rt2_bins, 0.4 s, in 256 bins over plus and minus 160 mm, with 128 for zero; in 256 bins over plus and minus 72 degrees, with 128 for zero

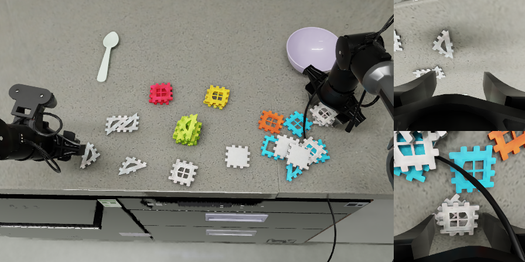R 405 -274 20, 9 -1 -100, 79 61 7, 66. L 288 299 90, 43 -13 -89, 19 98 -5, 62. Camera 4 -5 715, 45 4 -89, 2 -100 -3

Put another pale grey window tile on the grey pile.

0 128 128 128 128 128 128 178 128 128 128 128 128 128 69
